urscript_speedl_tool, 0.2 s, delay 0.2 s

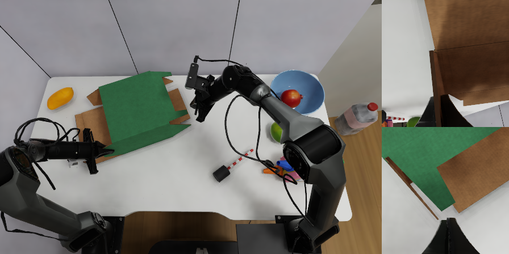R -15 694 389, -53 84 11, 24 2 97, 0. L -318 788 261, 66 72 22, -34 3 94, 3. Camera 862, -3 91 41, 100 4 0

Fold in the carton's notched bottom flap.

speedl(in_tool([-0.002, 0.001, 0.002, 0.00, 0.00, 0.00]), a=5) # right
rq_move(255) # right
speedl(in_tool([0.000, 0.000, 0.000, 0.00, 0.00, 0.00]), a=5) # left
rq_move(255) # left
